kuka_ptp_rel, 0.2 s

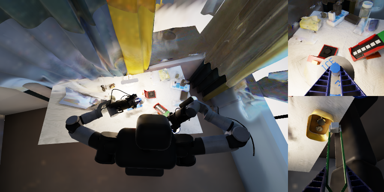R joints -44 -100 40 -140 -126 65 14, 135 -154 267, -30 44 -85, -85 -53 2, 35. L joints -30 70 -50 -125 56 19 88, 361 52 183, 42 -76 -50, -87 -49 1, 18. Camera 42 21 1297, 30 0 -95, 3 -100 1

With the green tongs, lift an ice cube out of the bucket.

R: PTP_REL {A1 -6.66, A2 12.38, A3 2.19, A4 2.21, A5 5.50, A6 6.72, A7 6.10}
R: GRIP(0.0)
L: GRIP(0.0)
